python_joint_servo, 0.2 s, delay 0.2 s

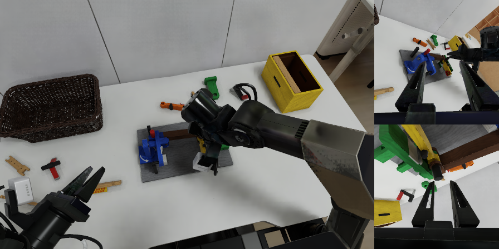R joints 44 116 -91 38 -14 -114, 340 -66 114, 54 10 -84, 34 88 32, 22. L joints -17 60 -24 -24 -21 -37, 231 195 226, 78 -61 -15, -40 -66 63, 50. Camera 43 44 671, 49 -11 -86, -22 -98 0
right.servo_j([0.762, 2.026, -1.590, 0.668, -0.250, -1.994])
right.gripper.move(0.022)
left.servo_j([-0.290, 1.053, -0.412, -0.426, -0.366, -0.644])
left.gripper.move(0.050)

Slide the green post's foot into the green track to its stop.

right.servo_j([0.676, 2.074, -1.642, 0.588, -0.262, -1.566])
right.gripper.move(0.044)
